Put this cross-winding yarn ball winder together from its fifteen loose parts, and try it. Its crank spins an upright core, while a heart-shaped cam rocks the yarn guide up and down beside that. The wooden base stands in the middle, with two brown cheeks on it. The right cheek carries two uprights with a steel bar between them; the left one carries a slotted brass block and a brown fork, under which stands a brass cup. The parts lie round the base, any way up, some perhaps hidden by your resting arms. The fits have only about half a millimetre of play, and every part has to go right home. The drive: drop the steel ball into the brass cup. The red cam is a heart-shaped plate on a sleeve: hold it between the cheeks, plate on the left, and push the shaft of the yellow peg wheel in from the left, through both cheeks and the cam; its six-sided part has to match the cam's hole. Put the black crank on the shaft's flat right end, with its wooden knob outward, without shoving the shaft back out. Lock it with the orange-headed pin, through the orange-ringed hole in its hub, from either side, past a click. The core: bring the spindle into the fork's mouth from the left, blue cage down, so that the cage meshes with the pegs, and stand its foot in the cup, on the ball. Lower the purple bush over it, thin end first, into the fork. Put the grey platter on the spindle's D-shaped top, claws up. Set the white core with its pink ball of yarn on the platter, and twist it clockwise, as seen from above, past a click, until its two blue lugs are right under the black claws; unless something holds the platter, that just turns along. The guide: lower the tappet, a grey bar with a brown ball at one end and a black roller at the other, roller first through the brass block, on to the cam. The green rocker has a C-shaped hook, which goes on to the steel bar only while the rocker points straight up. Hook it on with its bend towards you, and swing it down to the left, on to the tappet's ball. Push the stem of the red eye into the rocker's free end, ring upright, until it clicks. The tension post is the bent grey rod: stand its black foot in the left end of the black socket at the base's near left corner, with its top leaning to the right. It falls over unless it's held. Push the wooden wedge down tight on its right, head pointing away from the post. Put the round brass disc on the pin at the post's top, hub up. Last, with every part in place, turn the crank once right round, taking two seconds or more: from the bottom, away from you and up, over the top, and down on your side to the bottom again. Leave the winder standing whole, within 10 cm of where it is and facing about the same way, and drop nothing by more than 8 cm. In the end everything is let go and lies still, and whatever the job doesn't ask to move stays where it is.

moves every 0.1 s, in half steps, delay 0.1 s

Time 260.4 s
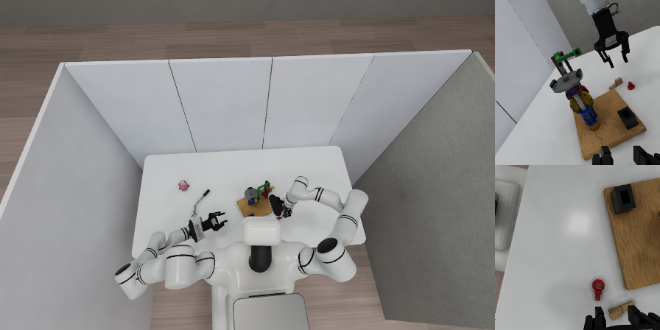C561 R551820356494600501472497596033e603728330 L479813347575543550529546416032e405739271

R503512496496506501500
R503514494496508503500
R505516495496508501500
R505516493496508501500
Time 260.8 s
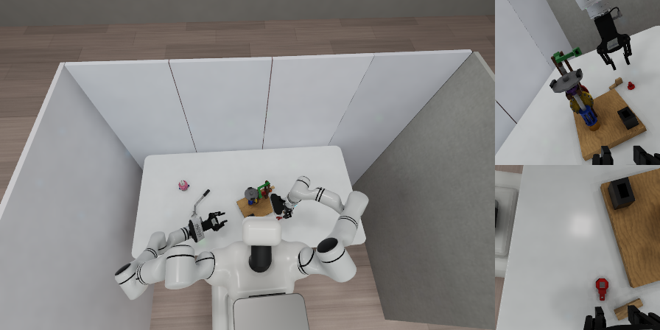C561 R553822355493600499478500598033e603729329 L479813347575543550529546416032e405739271

R503514494496508501500
R503508494496504501500
R499502496
hold
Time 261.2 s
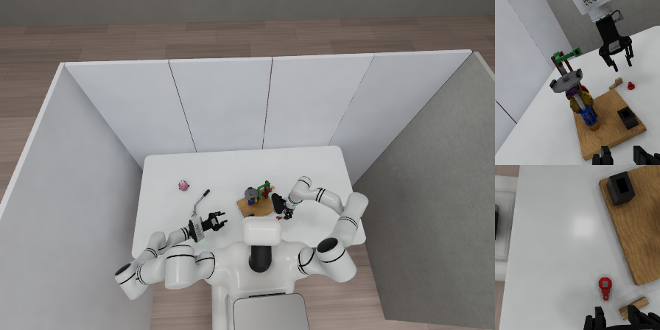C561 R553824355492600497482502598033e603730328 L479813347575543550529546416032e405739271

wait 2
R478512495
R461524491
R469516492
R483522494
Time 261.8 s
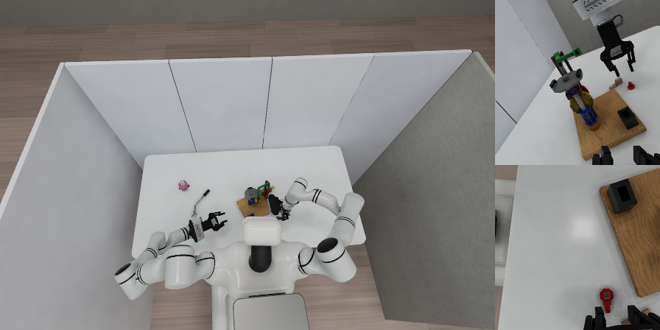C561 R549827354492600497482502598033e601733329 L479813347575543550529546416032e405739271

R488530496
R485532492
R493522495
R497518496
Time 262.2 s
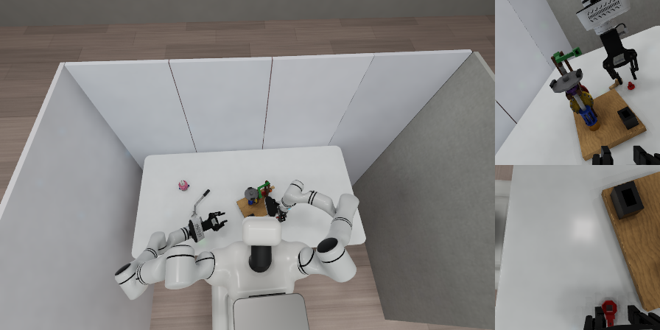C561 R546832354492600497482502598033e598735329 L479813347575543550529546416032e405739271

R499518496
R499518496
R501512496
R501512496
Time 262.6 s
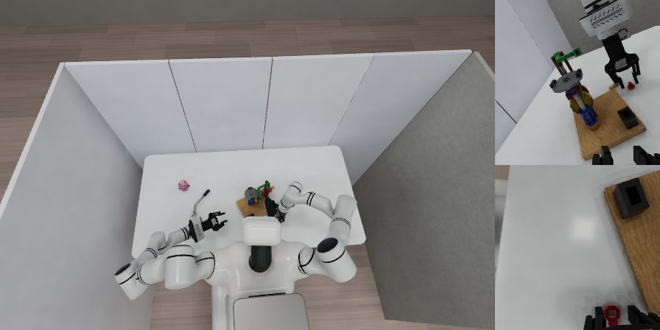C561 R546835353492600497482502598033e596737328 L479813347575543550529546416032e405739271

R501514496
R499516496
R500514498
R501508496
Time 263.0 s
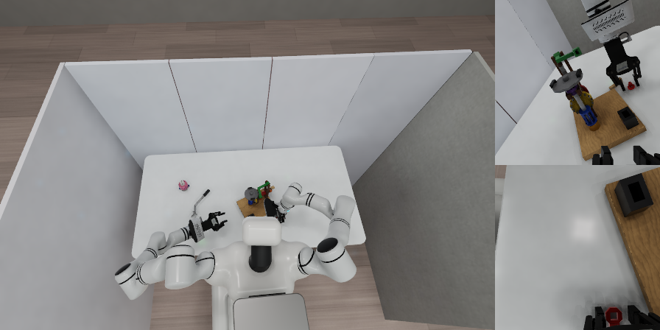C561 R545837353492600497482502598033e596738328 L479813347575543550529546416032e405739271

R501504496
R501502496500500500467
R498502498500500500467
R500502498500500498481
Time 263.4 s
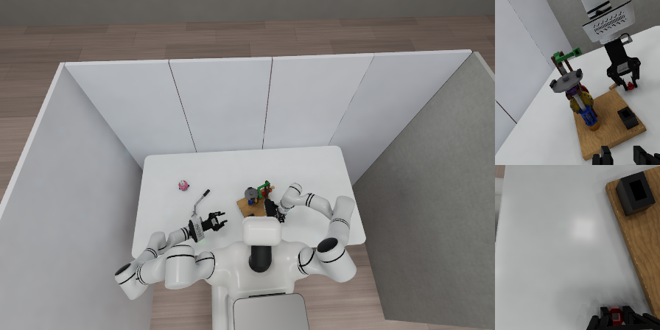C561 R546838353492600497482502598020e595738328 L479813347575543550529546416032e405739271

R500500498500500498482
R500500498500500500482
R500500498500500500482
hold
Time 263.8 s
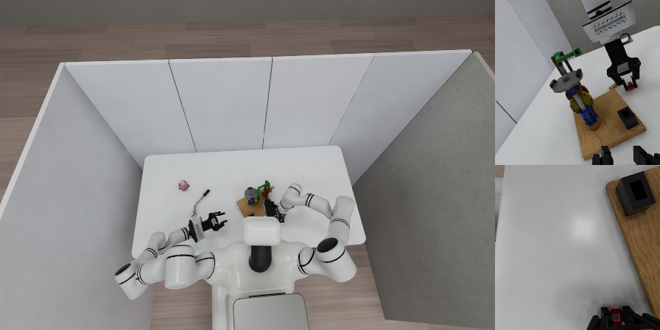C561 R545838353492600497482502598019e596738328 L479813347575543550529546416032e405739271

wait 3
R500490500 L475490505499502504525
R500480498 L450480509499502510525
R500468502 L433474515500504516515
R497462506 L433472515500506516500
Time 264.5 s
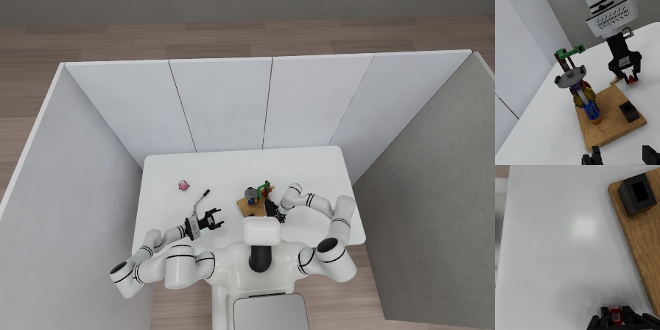C561 R546835352492600496482502598019e597737328 L471810348574547548526547415056e401733272

R497460506 L431472517502504516500
R497472504 L454480510500504512500
R493478505508494503490 L454482512500504514500
R490476503515492506490 L445480517500506518500
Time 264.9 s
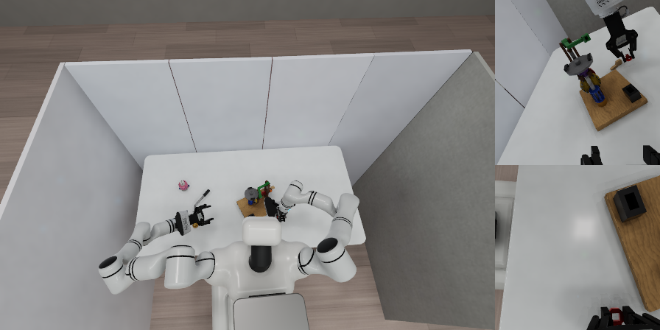C561 R546829353492600498482501598019e598734329 L461806351570554547520549415056e397725275

R486472498515490508490 L433478521499506522500
R489480494509492505490 L453482516500506516500
R488486498515492506490 L455486518501506520500
R484486496521486509490 L444488525499508526500
